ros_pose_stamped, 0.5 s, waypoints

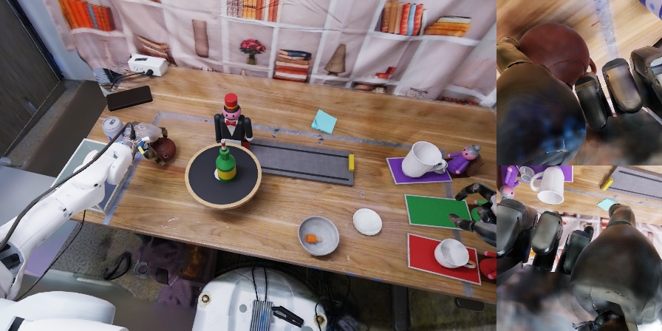R 391 -372 270, 43 64 -63, -90 35 -26, 34, tips 42 -145 239, 44 -188 238, 36 -145 142, 59 -145 137, 72 -151 118. L 586 423 37, 14 3 -99, 96 24 15, 87, tips -55 126 226, -57 229 222, -21 160 127, 2 159 126, 18 171 111. Camera 30 28 884, 54 9 -84, 16 -99 0
right_pose: {position: {x: 0.3906, y: -0.3716, z: 0.2702}, orientation: {x: -0.555, y: 0.713, z: 0.134, w: 0.407}}
right_gripper: {position: 0.0340}
right_thumb: {thumb_x: 0.0423, thumb_y: -0.1450, thumb_z: 0.2391}
right_index: {index_x: 0.0437, index_y: -0.1882, index_z: 0.2382}
right_middle: {middle_x: 0.0358, middle_y: -0.1453, middle_z: 0.1421}
right_ring: {ring_x: 0.0594, ring_y: -0.1446, ring_z: 0.1367}
right_little: {little_x: 0.0719, little_y: -0.1508, little_z: 0.1183}
left_pose: {position: {x: 0.5855, y: 0.4227, z: 0.0372}, orientation: {x: 0.615, y: 0.785, z: 0.057, w: 0.046}}
left_gripper: {position: 0.0868}
left_thumb: {thumb_x: -0.0550, thumb_y: 0.1259, thumb_z: 0.2258}
left_index: {index_x: -0.0567, index_y: 0.2293, index_z: 0.2217}
left_middle: {middle_x: -0.0208, middle_y: 0.1597, middle_z: 0.1267}
left_ring: {ring_x: 0.0019, ring_y: 0.1595, ring_z: 0.1264}
left_little: {little_x: 0.0180, little_y: 0.1714, little_z: 0.1112}

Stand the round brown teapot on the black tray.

right_pose: {position: {x: 0.3907, y: -0.3716, z: 0.2700}, orientation: {x: -0.555, y: 0.713, z: 0.133, w: 0.407}}
right_gripper: {position: 0.0357}
right_thumb: {thumb_x: 0.0424, thumb_y: -0.1453, thumb_z: 0.2390}
right_index: {index_x: 0.0438, index_y: -0.1877, index_z: 0.2381}
left_pose: {position: {x: 0.5853, y: 0.4222, z: 0.0574}, orientation: {x: 0.615, y: 0.786, z: 0.056, w: 0.044}}
left_gripper: {position: 0.0437}
left_thumb: {thumb_x: -0.0551, thumb_y: 0.1258, thumb_z: 0.2258}
left_index: {index_x: -0.0571, index_y: 0.2300, index_z: 0.2215}
